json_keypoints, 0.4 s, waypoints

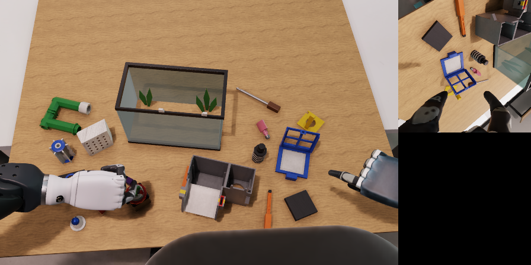R 340 -254 207, 49 34 -80, 29 80 52, 47, tips 11 87 175, 12 149 182, -3 97 122, -22 100 124, -41 101 123. L 380 164 148, 63 -46 -63, -56 -83 5, 12, tips -10 101 173, -10 135 185, 4 98 123, 23 100 124, 41 103 123. Camera 109 34 886, 45 -2 -89, -5 -100 0
{"right": {"points": [281.0, -294.9, 303.0, 329.8, -280.3, 189.4, 349.3, -226.8, 224.3], "thumb": [11.4, 87.3, 175.3], "index": [11.7, 148.5, 182.4], "middle": [-3.1, 97.0, 122.2], "ring": [-22.5, 99.6, 124.1], "little": [-41.1, 101.2, 123.4]}, "left": {"points": [304.6, 220.0, 223.4, 370.7, 151.3, 148.8, 388.7, 177.7, 147.2], "thumb": [-9.6, 100.9, 173.3], "index": [-10.2, 134.9, 184.6], "middle": [3.7, 98.0, 122.8], "ring": [23.0, 100.4, 123.9], "little": [41.5, 102.8, 123.1]}}

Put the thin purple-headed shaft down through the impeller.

{"right": {"points": [281.0, -295.1, 303.2, 329.4, -281.7, 188.8, 349.8, -225.8, 225.2], "index": [11.7, 147.6, 182.4]}, "left": {"points": [304.1, 219.3, 212.2, 373.5, 155.4, 137.4, 384.8, 171.9, 136.3], "thumb": [-9.6, 100.6, 173.4], "index": [-10.2, 134.6, 184.5], "little": [41.4, 102.8, 123.0]}}
